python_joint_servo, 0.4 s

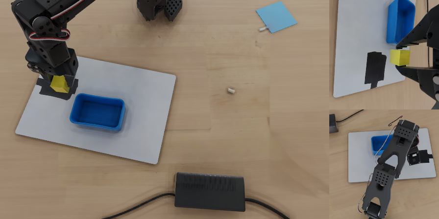R joints 41 35 -37 81 -55, 212 -191 70, 14 -14 -98, 15 98 -11, 25. Camera 395 7 454, -31 1 -95, 0 100 1
arm.servo_j([0.708, 0.619, -0.652, 1.419, -0.956])
arm.gripper.move(0.025)

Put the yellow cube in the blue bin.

arm.servo_j([0.446, 0.612, -0.688, 1.455, -1.105])
arm.gripper.move(0.000)
